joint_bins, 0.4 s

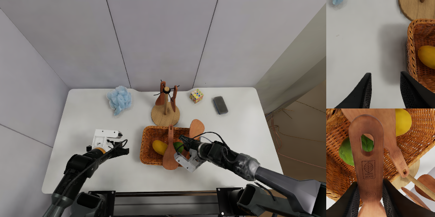R joints 48 77 -43 -11 37 -88, 208 -91 174, 34 26 -90, 50 77 41, 25. L joints -20 51 -35 -4 44 -11, 218 219 209, 51 -19 -84, -13 -98 14, 34. Camera 20 33 915, 46 -2 -89, -3 -100 1

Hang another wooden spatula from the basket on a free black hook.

117 109 142 138 100 158 0 128 127 128 128 129 128 87
